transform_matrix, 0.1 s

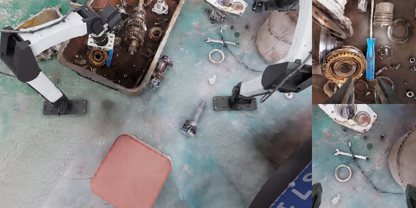R 279 -444 307, 46 1 -89, 1 -100 -1, 98. L 252 198 118, 24 11 -96, -15 -98 -15, 28. Camera -240 -30 894, 27 0 -96, -2 -100 -1
right matrix: 0.887 0.007 0.461 0.279 0.004 -1.000 0.008 -0.444 0.461 -0.005 -0.887 0.307; gripper: 0.098
left matrix: 0.960 -0.146 0.238 0.252 -0.176 -0.978 0.110 0.198 0.217 -0.147 -0.965 0.118; gripper: 0.028

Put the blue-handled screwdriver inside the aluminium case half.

left matrix: 0.966 -0.143 0.217 0.260 -0.172 -0.978 0.121 0.196 0.195 -0.154 -0.969 0.113
